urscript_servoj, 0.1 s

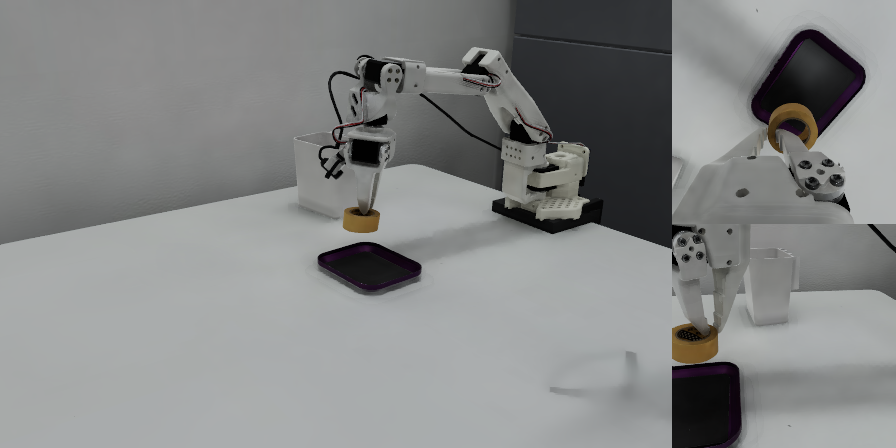R joints 4 41 -49 91 45, 278 -19 68, 9 -1 -100, 79 61 6, 8. Camera 738 603 340, -52 -77 -35, -83 56 0
servoj([0.0719, 0.7072, -0.8490, 1.5958, 0.7782])
rq_move(238)

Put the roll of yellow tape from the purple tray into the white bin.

servoj([0.0938, 0.5754, -0.7688, 1.5850, 0.9185])
rq_move(255)
